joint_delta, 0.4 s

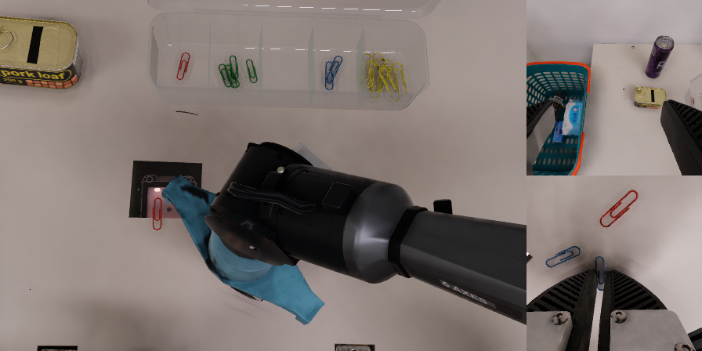R joints 58 97 -53 -1 47 101, 155 -31 13, 4 7 -100, -65 -75 -8, 6. L joints -1 42 -69 0 68 0, 213 290 338, 80 0 -60, 1 -100 2, 94. Camera 7 -11 699, 34 -7 -94, -1 -100 7

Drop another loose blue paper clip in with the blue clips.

R471459461479581446496
